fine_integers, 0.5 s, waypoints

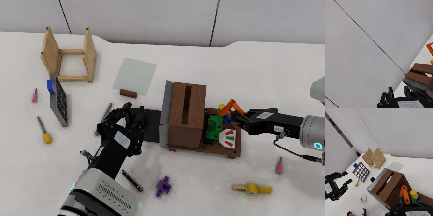R 395 -86 164, 42 71 -56, 59 -68 -43, 9. L 371 117 205, 94 -31 -16, -34 -67 -66, 29. Camera 94 51 776, 46 2 -89, 4 -100 0
39534,-8603,16373,-22335,-5607,-8631,877,37067,11715,20522,-19081,11126,-18435,2899

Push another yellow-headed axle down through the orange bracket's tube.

39054,-11201,10343,-22612,-10192,-9223,0,35427,16939,16550,-22915,7463,-16283,3024
